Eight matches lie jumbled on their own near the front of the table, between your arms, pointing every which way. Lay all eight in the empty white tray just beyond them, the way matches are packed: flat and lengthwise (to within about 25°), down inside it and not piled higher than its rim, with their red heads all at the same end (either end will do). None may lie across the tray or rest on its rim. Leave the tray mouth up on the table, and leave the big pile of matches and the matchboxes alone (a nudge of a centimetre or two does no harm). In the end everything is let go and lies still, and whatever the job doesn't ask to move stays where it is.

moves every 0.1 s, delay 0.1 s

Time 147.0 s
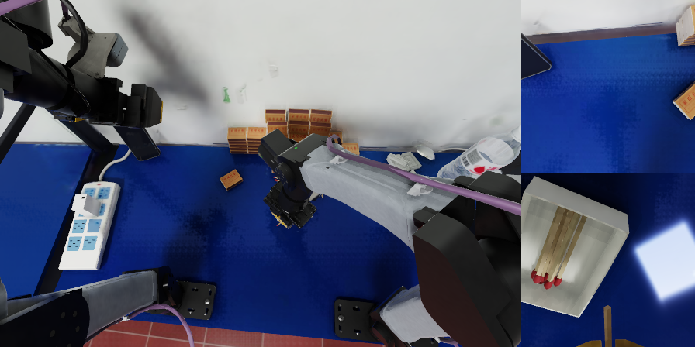C564 R506649293482598487568503427001 L440583321506588546599499489093

R497491509499532507500
R498492509499532507500
R498494508499523506500
R499496508499515505500
R499498508498508504500
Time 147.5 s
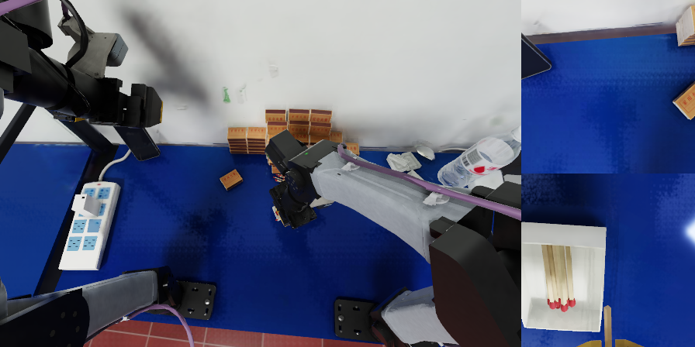C564 R506649295477597494540504409001 L440583321506588546599499489093

R501501506497504503500
R502503505496502502500
R501505504496501501500
R499502504497501502500
R498498504498501503500
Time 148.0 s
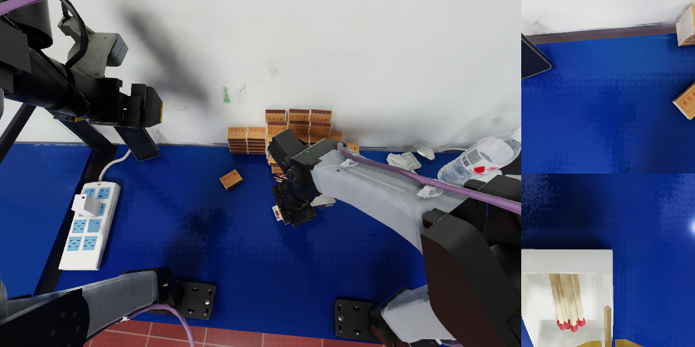C564 R507651296477597493536502407001 L440583321506588546599499489093

R498496505499500503500
R498496505499500503500
R498496504499501503500
R498496504499501503500
R498496504499501503500
R498496504499500503500
R498496504499500503500
R498496504499500503500
R498496504499501503500
R498496504499501503500
R498496504499500503500
R498496503
R498496503
R497496503
R497496503
R497496503
R498496503
R497496503
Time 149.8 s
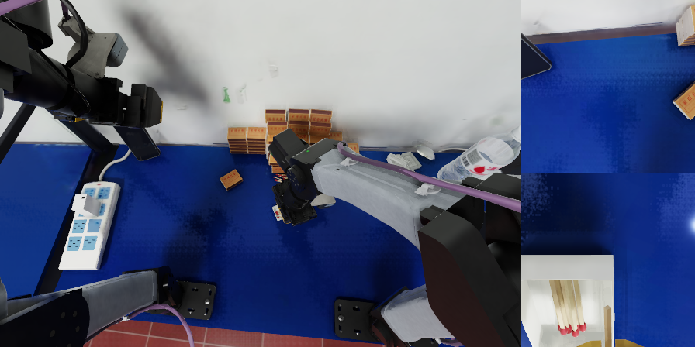C564 R507651297477597493535501406001 L440583321506588546599499489093

R498497503
R499498502
R499498502
R499498502
R499498502
R500500503
R502502504498500500500
R504504504
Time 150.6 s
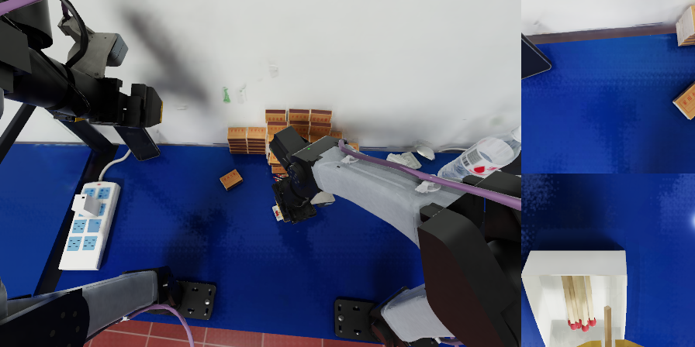C564 R507651298475597493535502406001 L440583321506588546599499489093

R504505505
R505505503498499499500
R503503502
hold
hold
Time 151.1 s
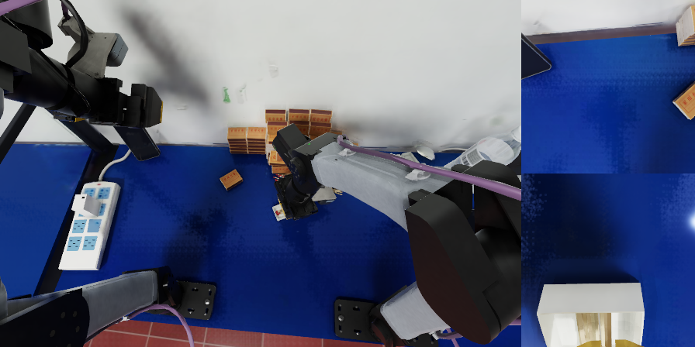C564 R508653300476597491535500406001 L440583321506588546599499489093

hold
hold
hold
R501500498
R501500498
R501500498499500500514
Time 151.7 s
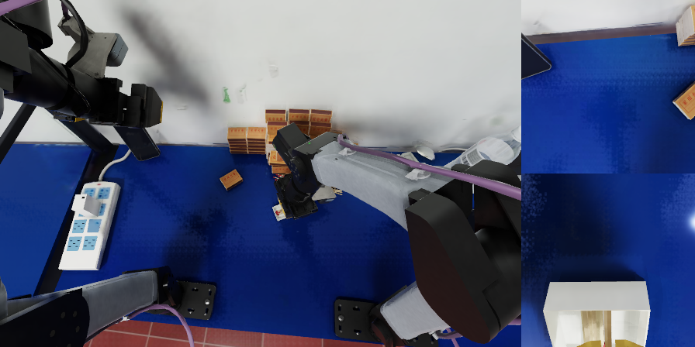C564 R508653300476597491536501407001 L440583321506588546599499489093

R501501497499500500506
R501501497
R501501497
R501501497
R501501497
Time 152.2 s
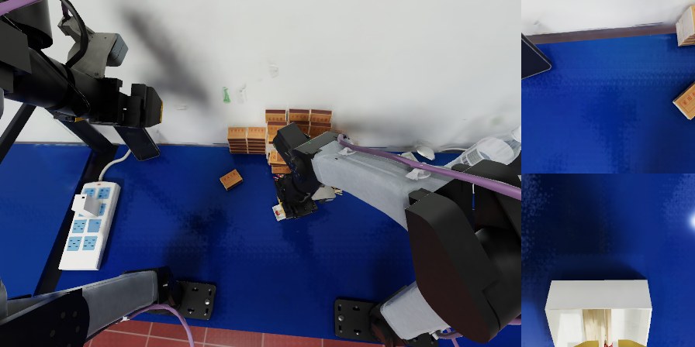C564 R508653300475597491536501407003 L440583321506588546599499489093

R501501497
R501493497
R502485498
R499481497502498492500
R496478499506496486500
R493481498509494481500
R493486494511494476500
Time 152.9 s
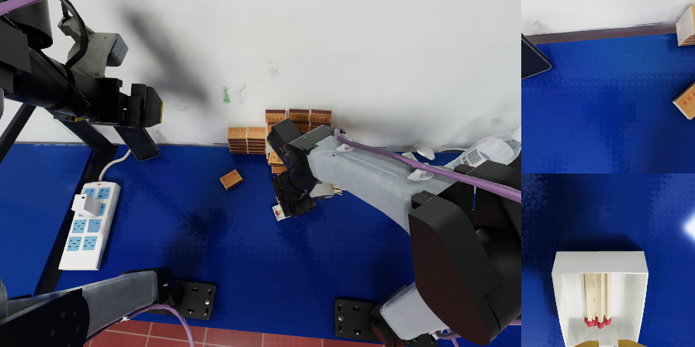C564 R506649300481598491539499408003 L440583321506588546599499489093

R497492494512496474500
R499496496512497472500
R505499499510500478500
R505498501510500479500
R506497501511500481500
